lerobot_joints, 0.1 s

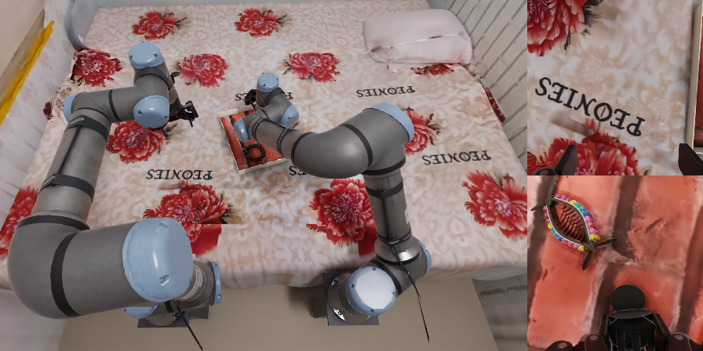R joints -57 -129 -84 -49 90 0, 684 -20 28, 11 7 -99, 54 -84 0, 41. L joints -81 -87 -103 -75 91 -12, 504 261 268, 9 3 -100, 37 -93 0, 87. Camera -85 -23 999, 49 0 -87, -1 -100 -1
{"right_j1.pos": -57.0, "right_j2.pos": -128.8, "right_j3.pos": -84.3, "right_j4.pos": -49.4, "right_j5.pos": 90.3, "right_j6.pos": -0.4, "right_grip.pos": 47, "left_j1.pos": -80.5, "left_j2.pos": -87.1, "left_j3.pos": -102.6, "left_j4.pos": -75.0, "left_j5.pos": 91.1, "left_j6.pos": -12.4, "left_grip.pos": 100}

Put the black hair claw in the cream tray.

{"right_j1.pos": -57.0, "right_j2.pos": -128.9, "right_j3.pos": -84.3, "right_j4.pos": -49.2, "right_j5.pos": 90.2, "right_j6.pos": -0.3, "right_grip.pos": 8, "left_j1.pos": -80.5, "left_j2.pos": -87.1, "left_j3.pos": -102.6, "left_j4.pos": -75.0, "left_j5.pos": 91.1, "left_j6.pos": -12.4, "left_grip.pos": 100}
